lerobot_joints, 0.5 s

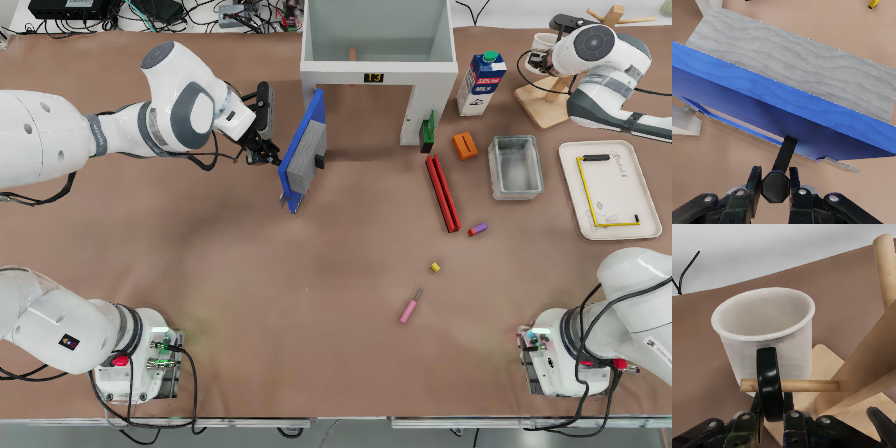R joints -67 67 78 -113 -110 121 77, 722 -564 142, 55 -21 -81, -33 -94 2, 17. L joints -29 -5 -7 -139 -36 144 80, 402 182 210, -1 -42 -91, -100 -4 3, 23. Camera -89 21 1043, 35 1 -94, 0 -100 -1
{"right_j1.pos": -66.8, "right_j2.pos": 67.0, "right_j3.pos": 78.2, "right_j4.pos": -112.6, "right_j5.pos": -110.5, "right_j6.pos": 120.9, "right_j7.pos": 77.3, "right_grip.pos": 20, "left_j1.pos": -28.5, "left_j2.pos": -4.7, "left_j3.pos": -7.0, "left_j4.pos": -139.2, "left_j5.pos": -36.1, "left_j6.pos": 144.1, "left_j7.pos": 80.1, "left_grip.pos": 27}

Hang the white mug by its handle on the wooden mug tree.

{"right_j1.pos": -68.1, "right_j2.pos": 67.9, "right_j3.pos": 78.1, "right_j4.pos": -113.6, "right_j5.pos": -111.1, "right_j6.pos": 122.8, "right_j7.pos": 77.0, "right_grip.pos": 0, "left_j1.pos": -27.7, "left_j2.pos": -4.8, "left_j3.pos": -6.4, "left_j4.pos": -139.2, "left_j5.pos": -34.9, "left_j6.pos": 143.9, "left_j7.pos": 79.9, "left_grip.pos": 0}
